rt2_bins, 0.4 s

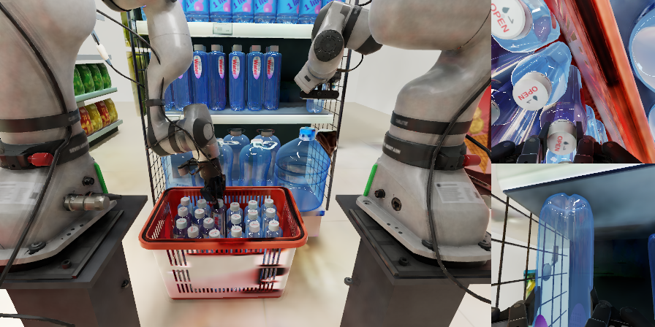R 566 -297 649, 92 -23 -33, 24 97 -2, 58. L 356 72 247, -9 -19 -98, 91 -42 0, 32. Camera -424 -3 735, 92 -2 -39, -2 -100 1

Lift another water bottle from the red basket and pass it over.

0 123 128 129 128 127 128 51 128 128 153 128 128 128 255
